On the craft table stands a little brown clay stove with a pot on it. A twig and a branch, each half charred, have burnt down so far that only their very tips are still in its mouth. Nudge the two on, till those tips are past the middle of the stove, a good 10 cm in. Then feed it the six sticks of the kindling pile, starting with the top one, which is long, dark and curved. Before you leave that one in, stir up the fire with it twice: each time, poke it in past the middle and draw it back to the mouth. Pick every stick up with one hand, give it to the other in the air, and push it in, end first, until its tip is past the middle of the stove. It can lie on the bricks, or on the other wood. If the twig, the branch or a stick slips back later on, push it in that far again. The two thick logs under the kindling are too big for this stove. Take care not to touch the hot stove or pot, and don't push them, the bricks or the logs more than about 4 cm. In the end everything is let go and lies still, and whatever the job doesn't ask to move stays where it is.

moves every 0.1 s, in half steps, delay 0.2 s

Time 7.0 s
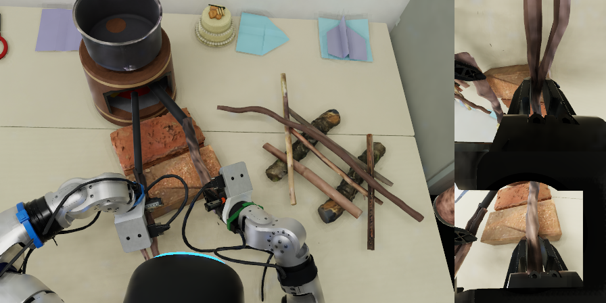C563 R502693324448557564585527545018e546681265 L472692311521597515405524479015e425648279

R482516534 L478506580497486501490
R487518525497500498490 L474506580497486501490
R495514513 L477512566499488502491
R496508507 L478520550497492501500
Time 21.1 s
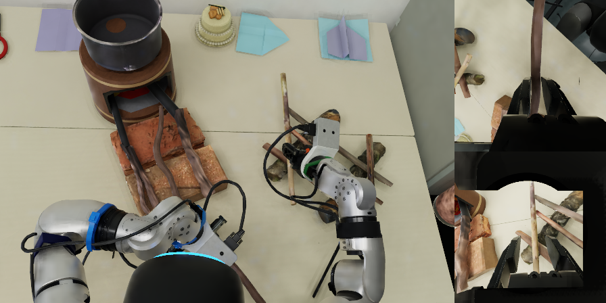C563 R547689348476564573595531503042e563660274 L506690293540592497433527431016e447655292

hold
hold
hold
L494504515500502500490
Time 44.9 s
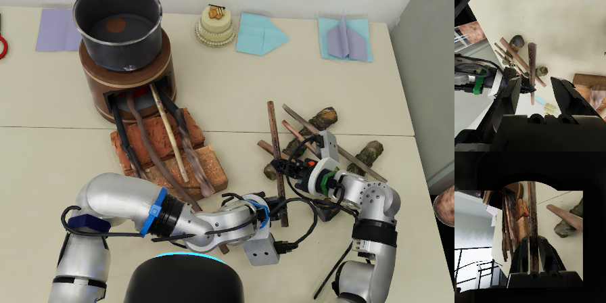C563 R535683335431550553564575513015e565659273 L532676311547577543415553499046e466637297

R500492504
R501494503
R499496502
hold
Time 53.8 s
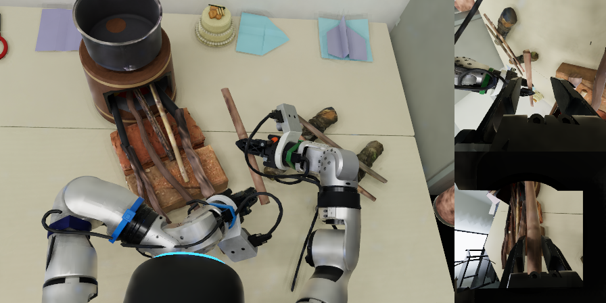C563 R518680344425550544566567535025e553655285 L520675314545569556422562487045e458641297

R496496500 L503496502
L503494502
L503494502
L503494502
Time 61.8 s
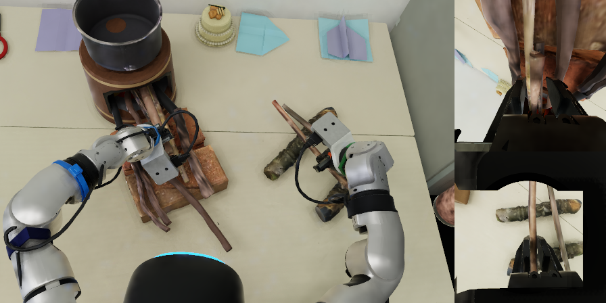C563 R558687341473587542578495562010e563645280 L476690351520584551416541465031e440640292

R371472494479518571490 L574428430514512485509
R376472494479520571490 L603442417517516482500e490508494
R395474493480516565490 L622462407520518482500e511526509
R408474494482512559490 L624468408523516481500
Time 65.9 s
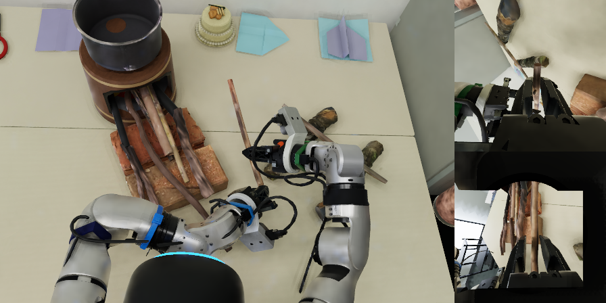C563 R521680339426557535567563540023e555651285 L530686322551559562426567497011e464654295

R516490493500498500510 L475504492492494505491
R528482489501498498510 L451506485485488510491
R548480486506498485516 L410508468472478516491
R554480488511496474511 L383508454464472521491
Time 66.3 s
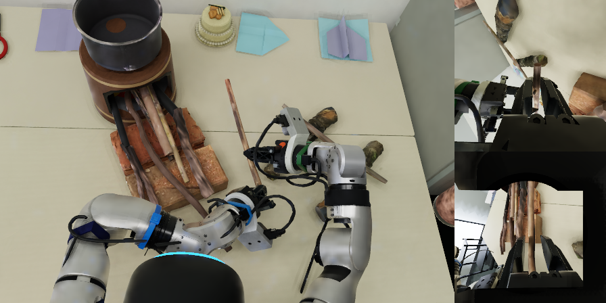C563 R523679338426557535567563539029e556651284 L527686322549561563425566494011e462653295

R562494497518492455506e529466482 L375502452462470522491
R564510505520490442500e523470485 L383500454461472519491
R568522510524490435500 L418500470471482513491
R570526511525490434500 L448500481481488509491
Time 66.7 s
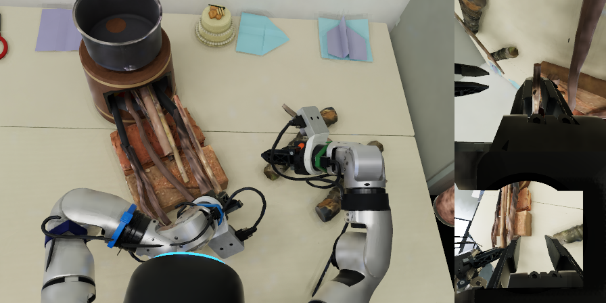C563 R533676337436567538576547544042e561646281 L507687317530577556421553469011e453649295

R579522516527490430500 L479504488490496506491
R580524517527490430500 L491504492494500503491
R584524519528492428500 L498502496e501484503
R587524521530492429500 L498502496e502482504
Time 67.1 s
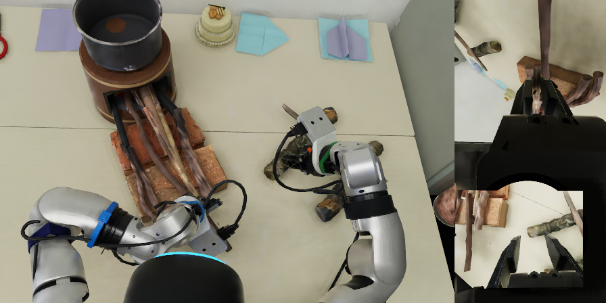C563 R544679338458580544583515553042e564644279 L498686314522584550421545458011e447647294

R585522525530490429500 L496506495
R584520527530490429500 L494510494
R582522530530490429500 L497506498
R581522532530492429500
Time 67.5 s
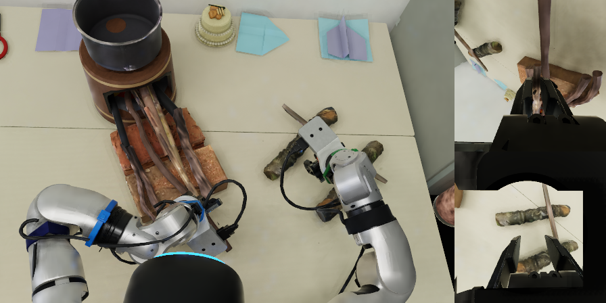C563 R559685341492583556575469558042e567645275 L498686314522584549421545458011e447645294

R569516529527492439500
R556512526523492449500
R537504520515496467500 Le505486503
R525500513509498480500 Le505486503
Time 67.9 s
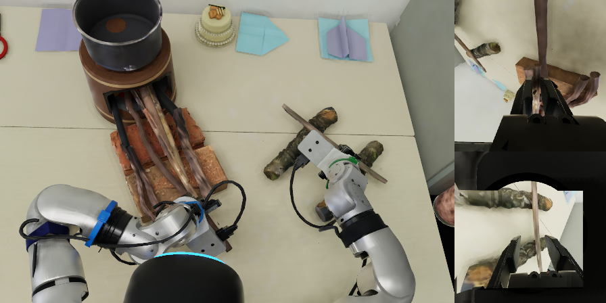C563 R570690344515574566556439555042e568648273 L498687314522585548421544458011e447645294

R515496506506500490500
R511494504506500494500
R511494504503502495500
R510494503
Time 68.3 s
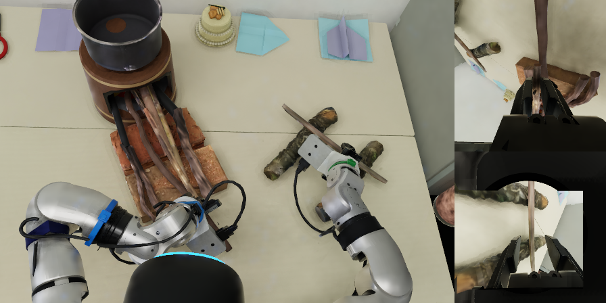C563 R574691346522567571546429553042e568650273 L498687314522585549421544458011e447643295

R510494503
R507494504
R505496503
R502496501
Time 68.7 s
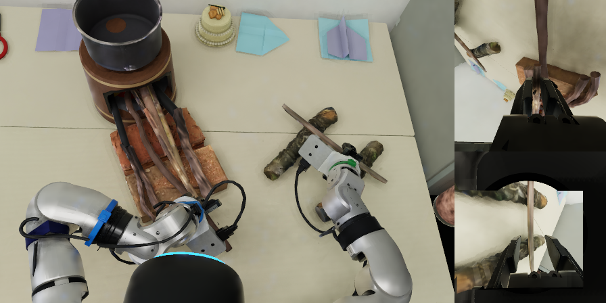C563 R574691347524566571545428553042e568650273 L498687314522585548421545458011e447643295

hold
hold
hold
hold
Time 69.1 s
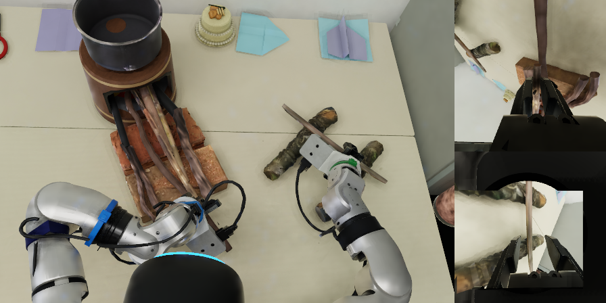C563 R575691347524566571545427552042e568650273 L498687314522585548421544458011e447643295

R504506505 L495500513500498496491
R508514510 L489502526500496493491
R515530523 L476502553499496490491
R518544529 L466502573500498488491
R517544531 L452500585500500493491
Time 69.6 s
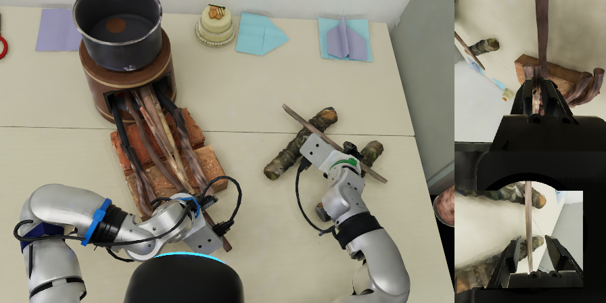C563 R575692348524565572545427551042e567651274 L496687316523584549423546457011e444643293

R518536525 L450498589
R514522515 L448498588
R509512505 L446500587
R504506500498498499460 L450502580
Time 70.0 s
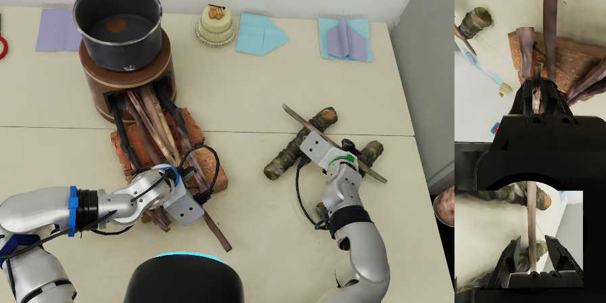C563 R577698353524565572545427551042e562655278 L488687329524583550425549456011e436642290

R498504499497498501460 L458500571499502495491
R499504497497498501471 L470504550500500493491
R498504499497498501487 L482510534501500491491
R498502499498498499487 L494508518500500493491
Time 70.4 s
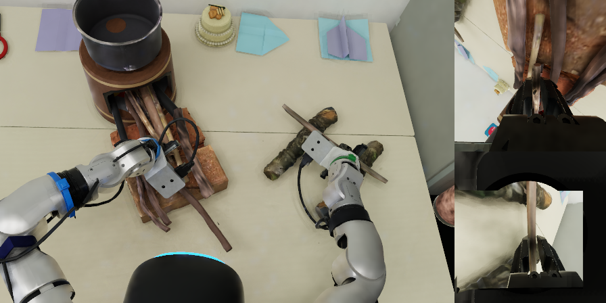C563 R578699354524565572545427551014e561655279 L479689344525584549424548456011e435641289

R498502499498498499487 L498510508
R498490499 L499504502499500497514
R498476499 L500504500499500497512
R488456497496502507490 L500502500499500497510
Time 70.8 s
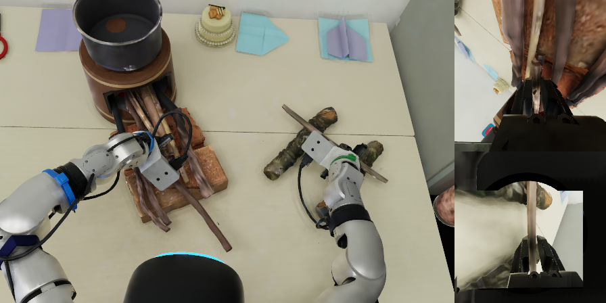C563 R578699354524565572544427552014e561654279 L477690347528583549425551457011e436642289

R478442494492502514490
R442444484482504531490 L498500499
R414454477474506545490 L497496498
R383468470466508557490 L494474490
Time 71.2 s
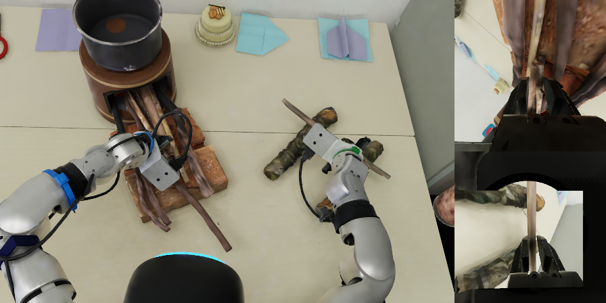C563 R576691353521569569547431554014e563650279 L478690347529582549426552458021e436642289

R373474464462510561490 L494454483
R360484461460510564490 L519434467504500498525
R358486460460510564490 L548426454509502496525
R367490461460510564490 L588438441512504495515
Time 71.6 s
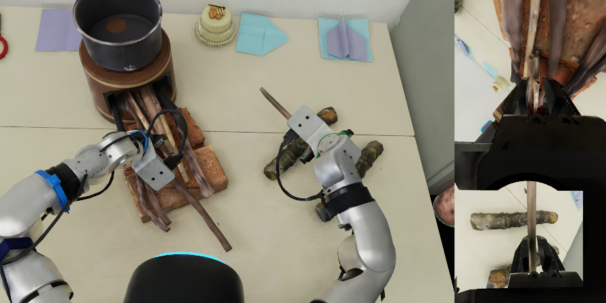C563 R560685350503582557565455561014e561645282 L475688346527583549426550456021e434641288

R374486465461510563490 L613452434516504496500e536512526
R401486471468510553490 L630468430519502495500e569526541
R422488479475508543490 L630474433522500494500
R457492486485504526490 L628486436522498494500
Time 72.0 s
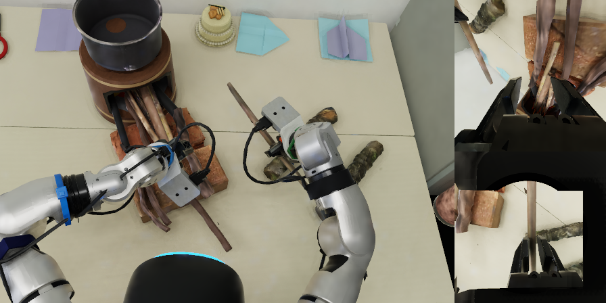C563 R534683343471589536578500563014e553642288 L491678335530580553425554462046e438639290

R474494494492500514490 L623496441521498496500
R489494498497500505490 L622508451521496496500
R491496499 L618514461521496496500
R494496499 L593516481518494497500
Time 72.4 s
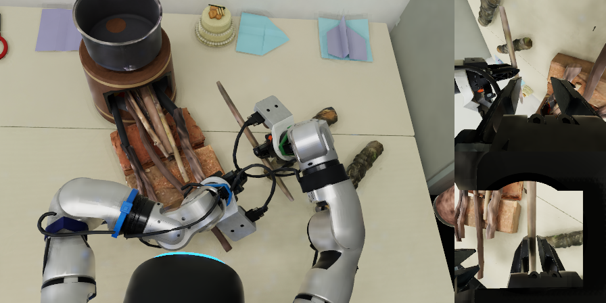C563 R527682341460587529579516559014e550641289 L513676323535573559425559470046e456642297

R494498499 L571512493517494499500
R494498499 L536504505512494500500
R496498500 L519498507508496498500
L502496508
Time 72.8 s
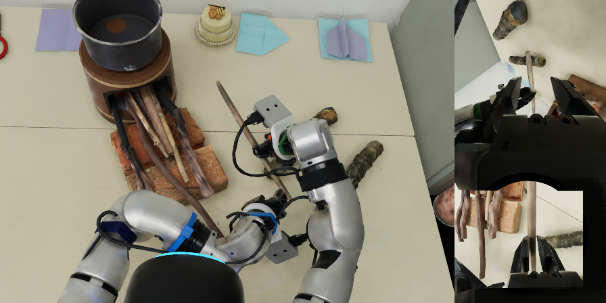C563 R527682341459587528579518559014e549641289 L533680315536567565426563476046e477645294

L504496500
hold
hold
hold
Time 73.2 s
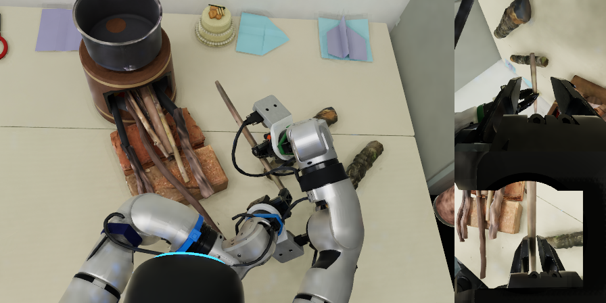C563 R526681341459587528579518559014e549641289 L535679316535565567427564476046e480646293

hold
hold
hold
L504506509
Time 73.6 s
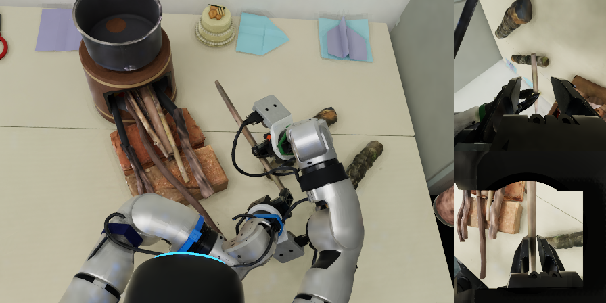C563 R526681341459587528579518559014e549641289 L535679316535564568427564477046e480646292

L506514517
L513528533498498499491
L518536543497498498491
L518534543497498498494
L514528539
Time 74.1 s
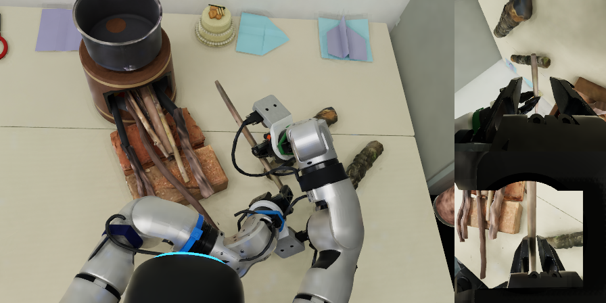C563 R526681341459587528579518559014e549641289 L536682320535564568427565477041e480648292

L507516523498498499463
L504508509497500501463
L502502501497500501477
L503502499498500499491
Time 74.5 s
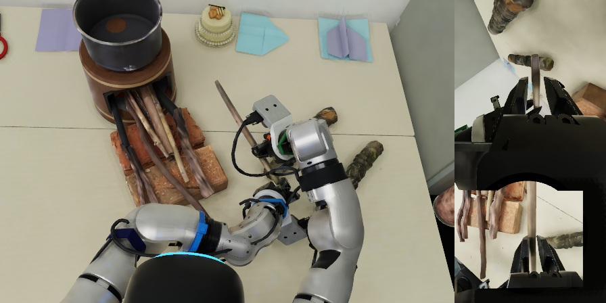C563 R526681341459587528579518559014e549641289 L538686326534564569428565476025e481652291

R500500500499500502514 L503500499498500499492
R498500499499500502514 L504500498498500499492
R500500500500500500512
hold
